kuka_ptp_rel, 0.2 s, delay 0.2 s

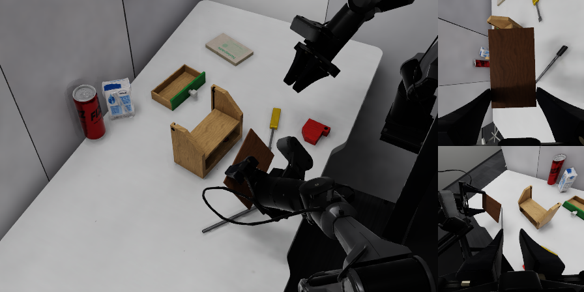R joints 26 66 -41 55 36 -55, 231 -79 237, 35 73 -59, 75 -59 -28, 26. L joints -52 57 -18 78 27 -23, 225 164 166, 74 -27 -61, -65 -6 -76, 85. Camera -14 731 1023, 30 -57 -77, -89 -46 0

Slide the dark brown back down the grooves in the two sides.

R: PTP_REL {A1 -0.29, A2 1.28, A3 -1.67, A4 1.84, A5 3.69, A6 -2.58}
R: GRIP(25.6)
L: PTP_REL {A1 -6.58, A2 0.26, A3 -1.18, A4 1.25, A5 3.60, A6 3.44}
L: GRIP(71.9)
